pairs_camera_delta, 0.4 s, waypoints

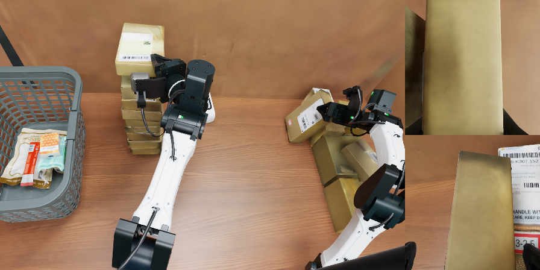R 458 -87 995, -36 -28 89, 91 13 40, 86. L -118 -180 694, -56 -67 49, 12 -65 -75, 38. Camera 921, 13 -53 -84

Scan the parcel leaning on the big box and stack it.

R: position x=-1 y=+12 z=+17 rotation rx=-2.8 ry=+0.9 rz=+1.5 grip=+1 | L: position x=+3 y=+9 z=-2 rotation rx=-0.3 ry=+0.2 rz=+0.3 grip=+15
